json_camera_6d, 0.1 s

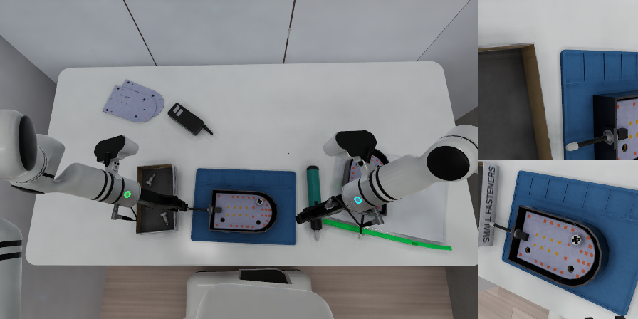R 145 127 677, -44 41 80, 85 -8 51, 22. L -148 116 752, 53 32 78, 84 -13 -52, 23. Camera 852, -3 -28 -96
{"right": {"position": [0.145, 0.127, 0.677], "rotation": [-0.276, -0.907, 0.317, 0.855, -0.081, 0.513], "gripper": 0.022}, "left": {"position": [-0.148, 0.116, 0.752], "rotation": [0.068, -0.937, 0.342, 0.844, -0.129, -0.521], "gripper": 0.023}}

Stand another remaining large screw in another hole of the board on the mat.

{"right": {"position": [0.146, 0.127, 0.677], "rotation": [-0.276, -0.907, 0.318, 0.855, -0.080, 0.513], "gripper": 0.022}, "left": {"position": [-0.169, 0.115, 0.753], "rotation": [0.004, -0.890, 0.456, 0.877, -0.216, -0.428], "gripper": 0.023}}
